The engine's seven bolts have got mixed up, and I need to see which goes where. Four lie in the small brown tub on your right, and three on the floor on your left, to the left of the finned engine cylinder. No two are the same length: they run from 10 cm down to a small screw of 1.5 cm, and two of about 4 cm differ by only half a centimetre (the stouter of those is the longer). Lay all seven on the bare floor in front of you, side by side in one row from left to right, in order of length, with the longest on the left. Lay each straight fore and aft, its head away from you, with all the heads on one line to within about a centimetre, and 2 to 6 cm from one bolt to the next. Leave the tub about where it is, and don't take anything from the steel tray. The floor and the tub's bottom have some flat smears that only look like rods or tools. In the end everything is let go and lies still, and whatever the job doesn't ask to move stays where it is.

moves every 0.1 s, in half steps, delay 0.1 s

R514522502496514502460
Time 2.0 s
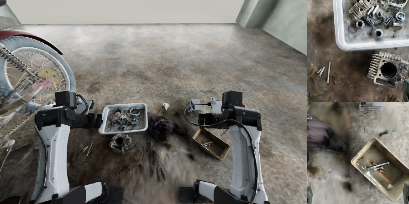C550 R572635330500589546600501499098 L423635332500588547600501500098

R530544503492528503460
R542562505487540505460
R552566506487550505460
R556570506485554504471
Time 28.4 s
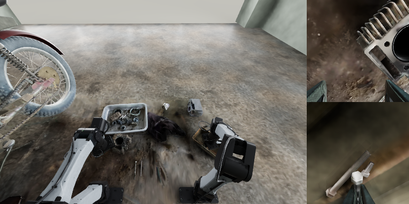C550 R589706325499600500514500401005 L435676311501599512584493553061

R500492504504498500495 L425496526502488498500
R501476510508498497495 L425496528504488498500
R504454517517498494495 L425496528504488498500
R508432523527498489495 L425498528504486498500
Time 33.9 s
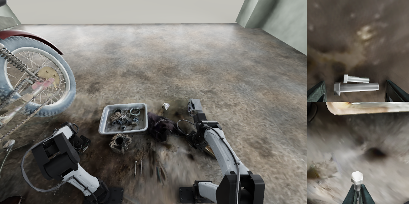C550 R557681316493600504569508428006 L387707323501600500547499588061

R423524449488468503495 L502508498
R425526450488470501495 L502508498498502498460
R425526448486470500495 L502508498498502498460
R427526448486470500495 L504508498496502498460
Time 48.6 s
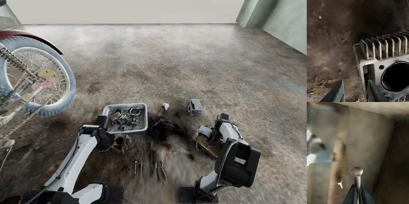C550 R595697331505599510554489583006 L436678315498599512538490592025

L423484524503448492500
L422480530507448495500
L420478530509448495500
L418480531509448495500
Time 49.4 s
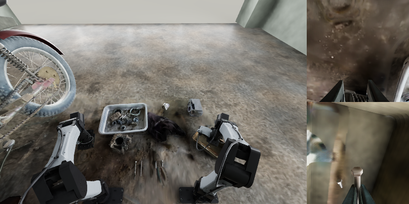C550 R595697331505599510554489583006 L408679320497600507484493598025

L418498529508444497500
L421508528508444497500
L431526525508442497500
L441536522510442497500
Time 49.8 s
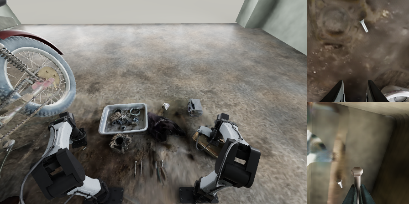C550 R595697331505599510554489583006 L395683324496600507458492590025

L464522514508458497500
L475528505504460496500
L482534500503462494500
L482540498503464494500
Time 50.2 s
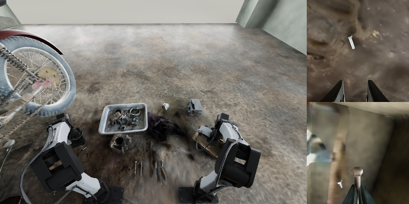C550 R595697331505599510554489583006 L389688327493599509440488579025

L489528495501472494500
L490520497502474496500
L490518499502476496500
L490520497502478496500
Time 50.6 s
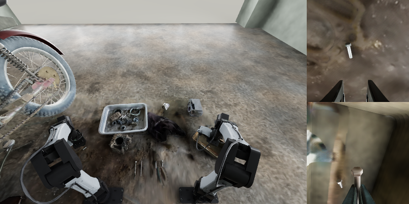C550 R595697331505599510554489583006 L387693328493599509431489572025

L490518497500480496500
L492514497500482496500
L490514497502484496500
L490514497502486498500
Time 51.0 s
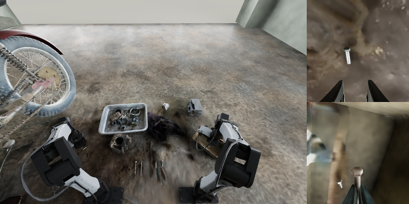C550 R595697331505599510554489583006 L386696328494599509426489567025

L492512495500490496500
L494508495500492496500
L494502497500492498500
L496498498502494498500
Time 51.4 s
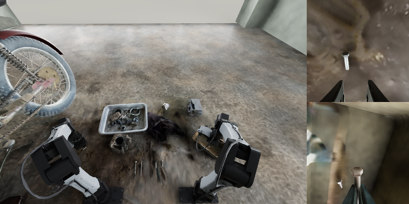C550 R595697331505599510554489583006 L385698328494599508424490565025

L496498498502494498500
L496498498502494498500
L496498498502494498500
hold
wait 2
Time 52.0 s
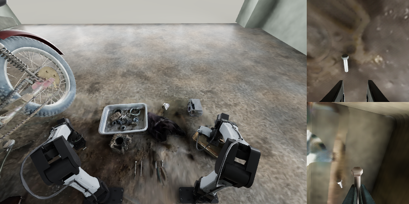C550 R595697331505599510554489583006 L384698327494599508423490563025

hold
hold
R498474496 L502508500498500498500
R497450492 L504518500494502495500
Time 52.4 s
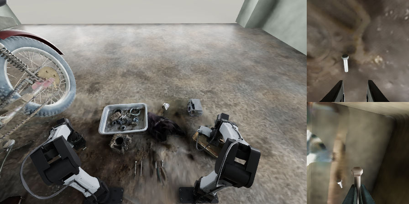C550 R595696330505599510554489583006 L384698327494599508422490562025

R491426489502506500495 L506532497491502493500
R487416491504512498495 L509542495487502491500
R467430486502520498495 L509540493489502491500
R450448482502524498495 L509536495489502493500
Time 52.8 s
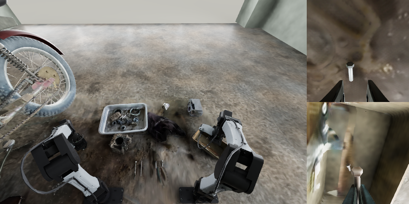C550 R594686327505600508556491582006 L385703326498600503422496563025

R430472480500526500495 L506524497492502495500
R424484476500528500495 L504518498494502497500
R419502469496530502495 L504510500
R418518459492532503495 L504508500
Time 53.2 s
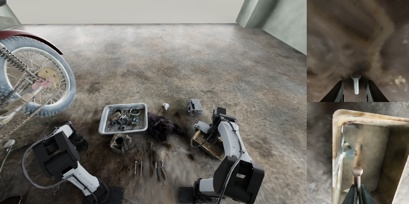C550 R583678326506599511563488577006 L386707325501600500422501563025

R418526457491534505495 L504508500
R418526457492536503495 L504508502
R418524457492536503495 L504508502
R420524457492536503495 L504508502
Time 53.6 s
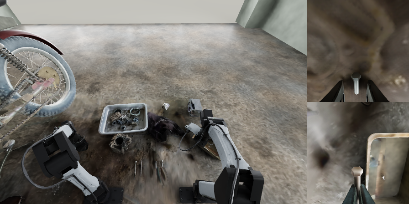C550 R568679322505599509571490570006 L386707325501600500422501563025

R424524456492536503495 L504508502
R424524456492536503495 L504508502
R424524456492536501495 L504508502
R424524456492538501495 L504508502
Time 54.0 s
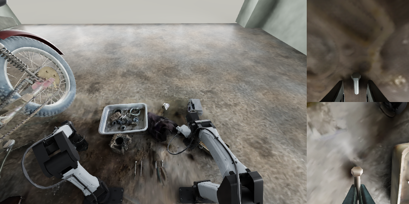C550 R554680318504600507578492562006 L386707325501600500422501563025

R426524456490538501495 L504508502498502498474
R430524456490538499495 L504508502498502498474
R430526456490538499495 L504508498496502498493
R428528458490538499495 L504508498
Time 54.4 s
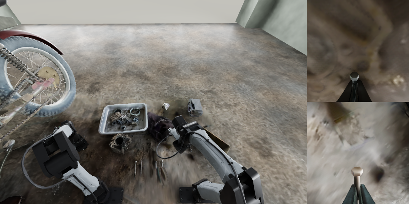C550 R540681314503600506585494552006 L385707326500600500422500563004

R428530460488538499495 L504508498
R428528462490538499495 L504508500
R423524467492538501495 L504508498
R419518471494536501495 L502508498
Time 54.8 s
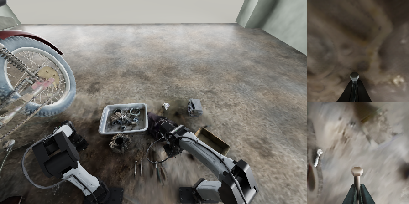C550 R529684307505600502591495541006 L385707326500600500422500563004

R416516475496536504495 L502508498
R414516477498536504495 L504508498
R416518475496536504495 L500492504502500500496
R416522475496536502495 L497478508506500505496
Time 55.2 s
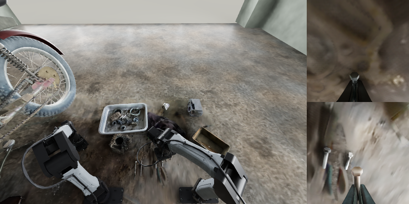C550 R515685303504600501596496529006 L385707326500600500422500563004

R418532475496534502495 L493454513513500509496
R420538473496534502495 L490432519519500514496
R430550474496532502495 L490434517519502514496
R442556478496530500495 L493450513515502512496
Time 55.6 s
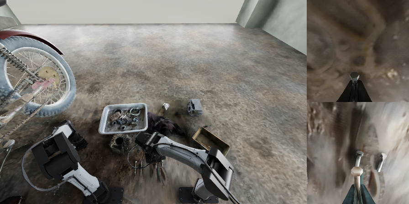C550 R502689300501600500599499516006 L385703327498600504422496562004

R464546484496524498495 L497470508507502507496
R479546488496522498495 L499478506506502505496
R485546490496518500495 L497478506506502505496
R491550487494516497495 L498478504506500505496
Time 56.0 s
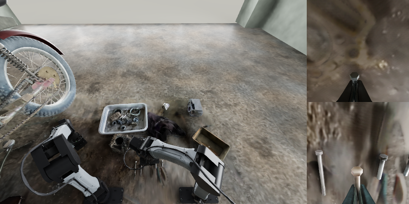C550 R495695299499600501600501506006 L384701327496600506422493562004

R506548481493510491495 L498480504506500505496
R514550479491508489495 L500486504
R516550482493506489495 L500494502
R516550482493506489495
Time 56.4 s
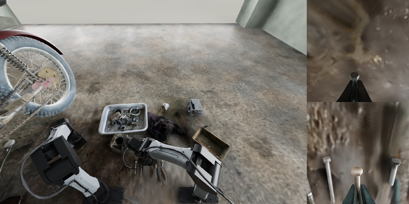C550 R492698299497600501600503500006 L384698328494599509422490562004

R518550480493504489495
R518544482493504491495
R518544482493502489495
R518544482493502489495
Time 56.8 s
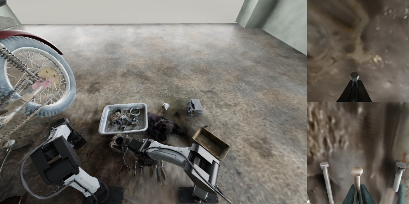C550 R492701299497600501600503499006 L384698328494599509422490562004

R520544482493502489495
R520538480493502489495
R520534482493500491495
R518532482495500491495
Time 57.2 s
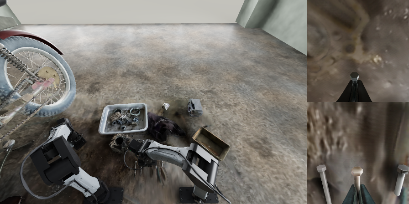C550 R492702299497600501600503498006 L384698328494599509422490562004

R518530482493500491495
R518530482493500489495
R516524486495500491495
R509514489496500496495
